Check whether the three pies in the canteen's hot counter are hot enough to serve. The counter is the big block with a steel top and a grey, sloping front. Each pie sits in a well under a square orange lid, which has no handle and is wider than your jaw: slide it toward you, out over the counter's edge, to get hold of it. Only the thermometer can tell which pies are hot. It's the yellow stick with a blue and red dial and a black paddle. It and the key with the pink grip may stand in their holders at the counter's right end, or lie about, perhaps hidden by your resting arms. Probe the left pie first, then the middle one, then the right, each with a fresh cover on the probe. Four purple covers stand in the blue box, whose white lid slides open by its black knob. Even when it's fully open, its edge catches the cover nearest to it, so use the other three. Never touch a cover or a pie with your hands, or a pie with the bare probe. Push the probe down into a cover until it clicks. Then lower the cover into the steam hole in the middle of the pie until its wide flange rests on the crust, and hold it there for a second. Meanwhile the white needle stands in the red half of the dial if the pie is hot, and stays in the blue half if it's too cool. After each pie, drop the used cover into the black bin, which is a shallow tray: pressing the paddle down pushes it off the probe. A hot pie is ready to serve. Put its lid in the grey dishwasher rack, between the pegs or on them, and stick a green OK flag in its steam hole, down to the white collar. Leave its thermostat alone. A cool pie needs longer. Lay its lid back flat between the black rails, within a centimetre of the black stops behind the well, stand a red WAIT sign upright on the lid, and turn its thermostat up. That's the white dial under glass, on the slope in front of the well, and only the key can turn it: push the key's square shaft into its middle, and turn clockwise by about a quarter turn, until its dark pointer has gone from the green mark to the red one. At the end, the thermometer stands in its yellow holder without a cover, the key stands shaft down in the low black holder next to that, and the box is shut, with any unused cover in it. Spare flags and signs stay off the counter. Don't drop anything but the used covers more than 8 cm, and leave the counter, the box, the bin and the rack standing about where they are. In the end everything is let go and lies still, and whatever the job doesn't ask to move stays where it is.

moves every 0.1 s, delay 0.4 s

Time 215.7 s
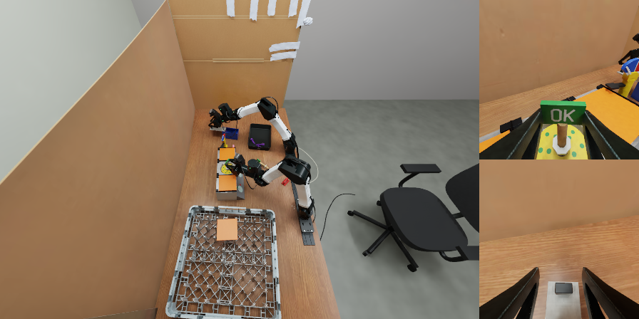C552 R440735521415550514516499599047 L480723414414508550550499586043

L502523498496499494490
L503526498496499493490
L503528498495499493490
L504531497495499492490
